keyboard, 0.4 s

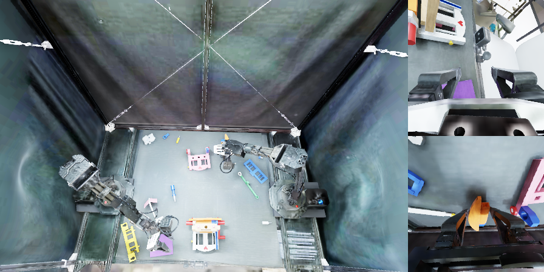R 157 1185 529, 3 97 24, -100 2 2, 51. L -127 1120 30, 66 60 -46, -13 -51 -85, 51. Camera 1215, 2 88 47, 100 -2 0

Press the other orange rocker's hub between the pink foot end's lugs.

R> a17 r12 s27 k12 e29 j8 x40 L> a3 r85 w26 i5 q4 j1
